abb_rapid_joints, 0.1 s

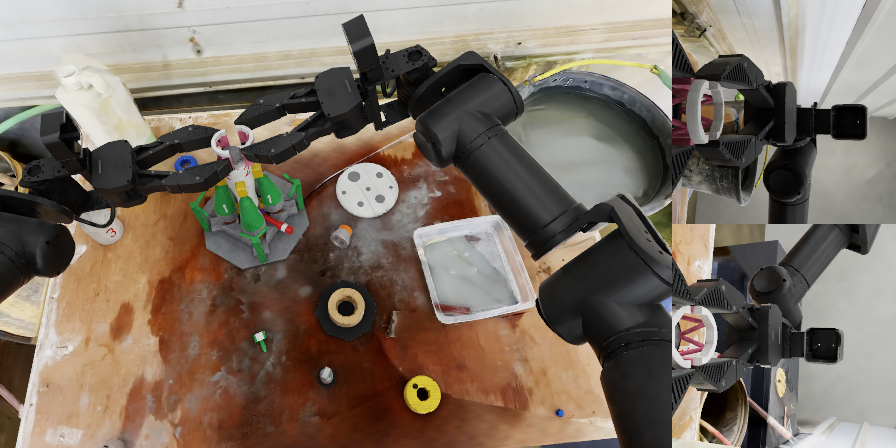R joints -64 -19 56 -54 -43 6 74, 553 95 242, -17 95 -25, 98 18 -1, 45. L joints -71 50 -100 -64 90 -31 -64, 544 135 226, 19 -98 2, -98 -19 2, 46. Camera 155 -5 761, 44 -3 -90, -7 -100 0
T_ROB_R: MoveAbsJ [-64.3,-18.7,55.6,-54.2,-42.7,5.9,73.9], vmax, fine, tool0;
T_ROB_R: g_MoveTo 45.3;
T_ROB_L: MoveAbsJ [-71.5,50.0,-99.9,-64.4,90.0,-30.8,-64.1], vmax, fine, tool0;
T_ROB_L: g_MoveTo 45.5;

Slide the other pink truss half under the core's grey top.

T_ROB_R: MoveAbsJ [-64.2,-18.4,55.7,-53.8,-42.7,5.7,74.2], vmax, fine, tool0;
T_ROB_R: g_MoveTo 0.0;
T_ROB_L: g_MoveTo 0.0;
